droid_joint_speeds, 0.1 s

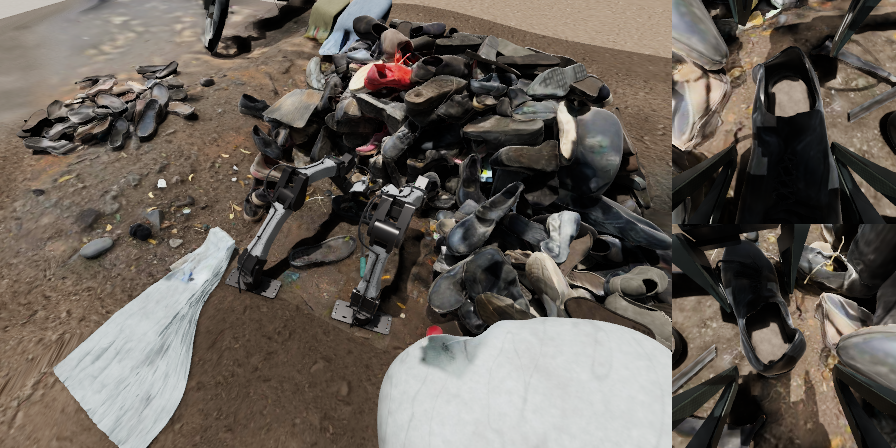R joints -12 108 78 -40 -33 -68, 428 -200 87, 39 48 -79, 86 -50 12, 98. L joints -19 146 126 -58 44 76, 459 -83 48, -10 -71 -70, -99 17 -4, 98. Camera -414 -250 1008, 60 20 -78, 31 -95 0

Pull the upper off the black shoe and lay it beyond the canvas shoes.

[-0.01, 0.32, 0.01, 0.03, 0.03, -0.19, 0.00, -0.07, -0.05, -0.12, 0.06, -0.01, -0.14, 0.00]
